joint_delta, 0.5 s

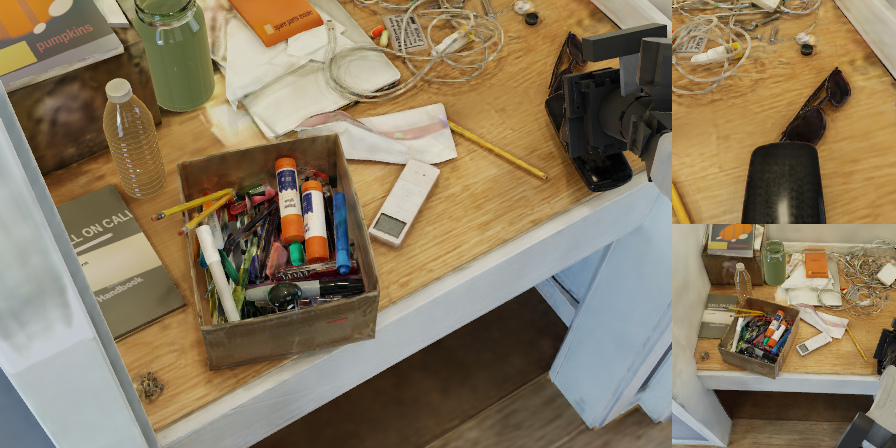R joints -30 150 128 -17 -14 -12, 588 -302 52, 78 -17 -60, -20 -98 1, 60. Camera 72 322 940, 50 -25 -83, -45 -89 0

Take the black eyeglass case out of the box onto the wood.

R497523497513502500459
